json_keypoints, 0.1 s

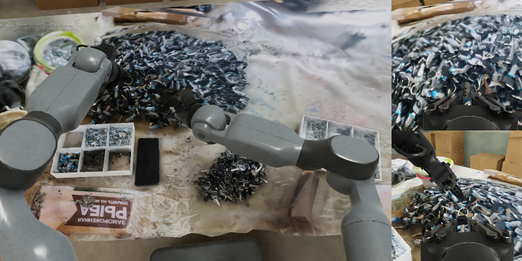R 715 152 104, 70 57 -44, 63 -78 0, 21. L 782 207 108, 53 -25 -81, -42 -91 1, 14. Camera 127 61 931, 46 -5 -89, -11 -99 0
{"right": {"points": [631.8, 84.6, 157.0, 702.5, 168.4, 104.1, 728.4, 136.4, 104.0]}, "left": {"points": [718.3, 236.9, 205.6, 774.3, 191.3, 108.3, 788.7, 222.3, 108.0]}}

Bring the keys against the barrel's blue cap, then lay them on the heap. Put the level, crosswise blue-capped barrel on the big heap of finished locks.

{"right": {"points": [634.6, 81.1, 153.7, 710.0, 156.6, 97.9, 722.7, 141.2, 97.8]}, "left": {"points": [721.1, 237.0, 203.7, 780.5, 197.5, 106.7, 789.0, 215.7, 106.5]}}
